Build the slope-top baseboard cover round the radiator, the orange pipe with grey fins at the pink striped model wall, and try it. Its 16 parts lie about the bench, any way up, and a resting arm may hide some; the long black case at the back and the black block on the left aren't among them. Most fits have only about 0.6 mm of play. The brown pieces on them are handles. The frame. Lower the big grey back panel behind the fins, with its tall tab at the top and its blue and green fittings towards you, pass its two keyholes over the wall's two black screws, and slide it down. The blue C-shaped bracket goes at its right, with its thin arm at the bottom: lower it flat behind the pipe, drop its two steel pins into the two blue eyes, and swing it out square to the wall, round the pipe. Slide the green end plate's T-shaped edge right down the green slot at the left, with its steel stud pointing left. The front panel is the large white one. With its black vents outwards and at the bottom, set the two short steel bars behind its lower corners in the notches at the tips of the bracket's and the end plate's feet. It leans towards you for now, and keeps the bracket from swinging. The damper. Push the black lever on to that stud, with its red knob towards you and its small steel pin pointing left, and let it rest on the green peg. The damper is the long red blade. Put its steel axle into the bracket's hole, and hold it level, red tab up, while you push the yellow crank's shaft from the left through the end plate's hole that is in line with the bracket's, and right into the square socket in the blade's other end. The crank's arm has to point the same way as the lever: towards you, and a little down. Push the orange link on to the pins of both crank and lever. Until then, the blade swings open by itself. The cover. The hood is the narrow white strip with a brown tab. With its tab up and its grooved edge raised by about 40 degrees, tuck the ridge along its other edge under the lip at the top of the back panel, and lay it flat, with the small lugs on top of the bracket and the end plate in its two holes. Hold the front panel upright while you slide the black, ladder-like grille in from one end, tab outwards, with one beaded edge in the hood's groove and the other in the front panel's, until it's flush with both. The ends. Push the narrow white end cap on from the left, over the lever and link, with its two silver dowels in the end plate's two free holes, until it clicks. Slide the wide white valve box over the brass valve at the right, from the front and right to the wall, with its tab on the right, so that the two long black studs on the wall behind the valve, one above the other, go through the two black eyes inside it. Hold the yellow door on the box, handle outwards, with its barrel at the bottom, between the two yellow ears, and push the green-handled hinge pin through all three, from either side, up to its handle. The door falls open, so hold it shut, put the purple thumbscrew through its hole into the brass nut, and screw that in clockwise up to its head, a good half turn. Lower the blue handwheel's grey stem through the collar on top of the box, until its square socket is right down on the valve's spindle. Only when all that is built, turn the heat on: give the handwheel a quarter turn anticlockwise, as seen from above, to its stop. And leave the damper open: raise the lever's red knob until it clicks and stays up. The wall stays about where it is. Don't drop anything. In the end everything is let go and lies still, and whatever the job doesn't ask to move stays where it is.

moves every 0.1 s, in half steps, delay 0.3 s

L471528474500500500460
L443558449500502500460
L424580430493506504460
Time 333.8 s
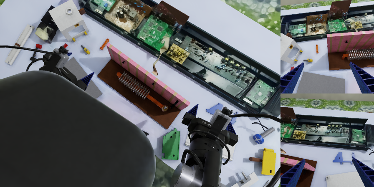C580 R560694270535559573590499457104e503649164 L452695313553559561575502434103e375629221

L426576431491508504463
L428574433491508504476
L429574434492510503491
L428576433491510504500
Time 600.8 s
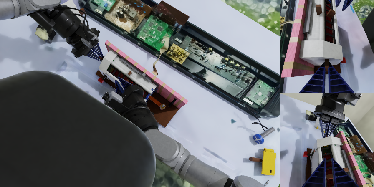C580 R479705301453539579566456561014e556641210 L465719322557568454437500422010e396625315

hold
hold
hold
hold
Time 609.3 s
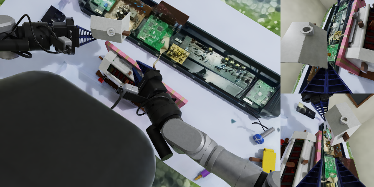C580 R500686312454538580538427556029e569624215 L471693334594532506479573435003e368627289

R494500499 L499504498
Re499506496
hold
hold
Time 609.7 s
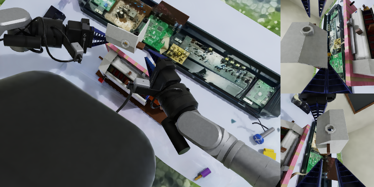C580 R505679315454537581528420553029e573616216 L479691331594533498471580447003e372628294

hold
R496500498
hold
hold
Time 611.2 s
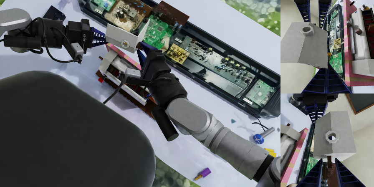C580 R499683323454537580528420553029e568622223 L479691331594533498471580447003e371628293

R503502501498500501493e503492508
R503502501499500498493
R503502501499500498493
hold
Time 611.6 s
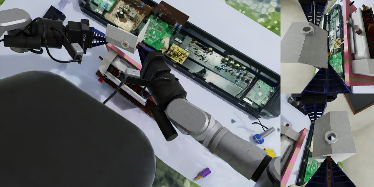C580 R499683324453536581529420553008e568622223 L478691331594533499471580447003e371628293

hold
hold
hold
L500500500500500500514
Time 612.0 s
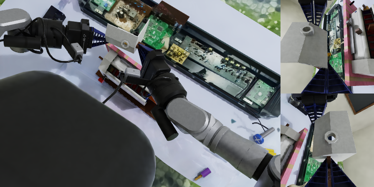C580 R499683324453537581529420553008e568622223 L478691331594533499471580447003e371628293

L500500500500500500513
L500500500500500500510
R501496502
R499496503
R499496503
R498496501
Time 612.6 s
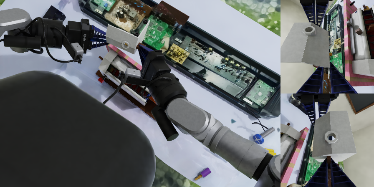C580 R499684323454537580529420553008e568621223 L479690331594533498471580447015e371628293

R498496501
R498496501
R498496501
R498496501
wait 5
L478492500
L458486501
L449482502
L451480501
L471488500
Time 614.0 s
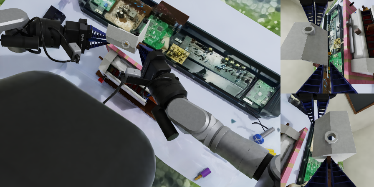C580 R499683324454537581529420553008e568621224 L474689331594533499471580447015e369626292

L491496501
R492488448495498515493
R485474396492496529493
R488482367483494533493
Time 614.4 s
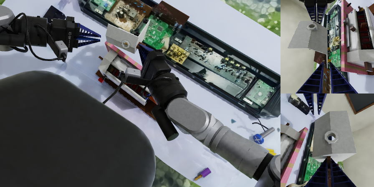C580 R499683324454537581529420553008e569621220 L468687331594533499471580447015e366623290

R495484367477492531493
R509494370470492527493 L514524460489504498500
R515504369463494524493 L528550418478506495500
R524520375460498519493 L532564396471508495500
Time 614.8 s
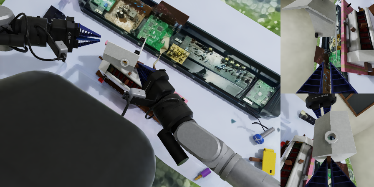C580 R498679300443534575542434562008e573619202 L468687331594533498471580447015e367624290

R529534376454500518493 L530562399471508495500
R540556393450506511493 L531562401472508494500
R548572405448510508493 L531564401471508495500
R551594428450514504493 L531564401472510497500
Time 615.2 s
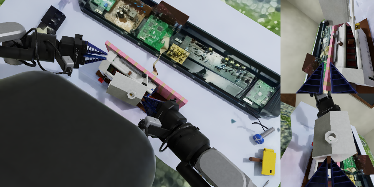C580 R503682273435545562548462579008e576609186 L474698313595528488471570435015e371632287

R557612449453518497493 L531564401473510499500
R552620481466516496493 L530564399471510500500
R547624503478512495493 L530564399471510500500
R527576504487508499493 L517538441484506501500
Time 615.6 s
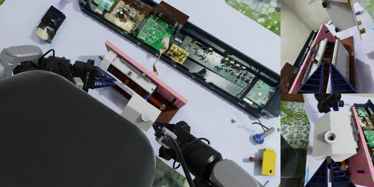C580 R513700259440563549558493581008e578604187 L481710292595521477469557424015e379642283

R511524498 L502514482
R499504496
R498504494
R498504494
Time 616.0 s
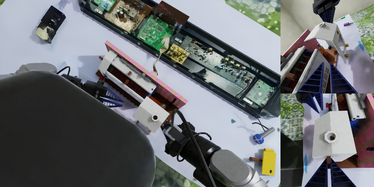C580 R519715260443569546563499578008e577610193 L485718280594518471466547419015e387649280

R498502497
R498502497
R499502496
R498504497
R498504497
R499502496
R499502496
R499504496
R498504494
R498504494
R499502496
R499502496
R499502496
R499502496
R499502496
R499502496
R498502497
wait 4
R503502505
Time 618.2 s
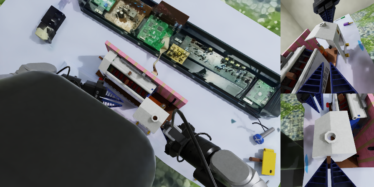C580 R519716259443569545563500578008e577610193 L485718280594518470466547419015e387649280

R505504508
R507504510
R505504511
R505504511503498501493
R508504512
R508506509
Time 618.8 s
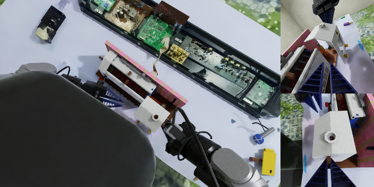C580 R520717260443569545563501578008e577611194 L485718280594518470466547419015e387649280

R507504510
R505504508
R507502510
R506502513
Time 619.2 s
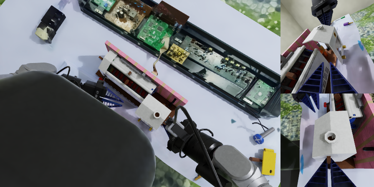C580 R521717262443568546562500578008e576613194 L485718280594518470466547419015e387649280

R506502513
R508502512
R508502512
R508500512
